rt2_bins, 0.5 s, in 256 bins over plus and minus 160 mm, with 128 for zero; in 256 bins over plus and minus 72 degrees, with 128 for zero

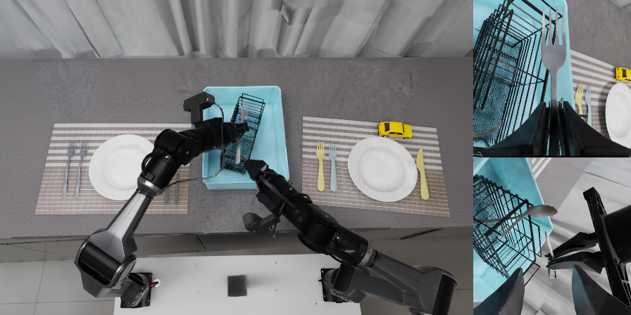R 256 -39 237, 74 49 -45, 15 54 83, 37. L 366 -8 205, 47 -60 -65, -6 -76 65, 6. Camera -4 24 958, 37 -3 -93, -3 -100 2

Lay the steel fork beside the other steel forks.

0 130 85 139 168 150 100 161 150 209 111 144 122 130 255
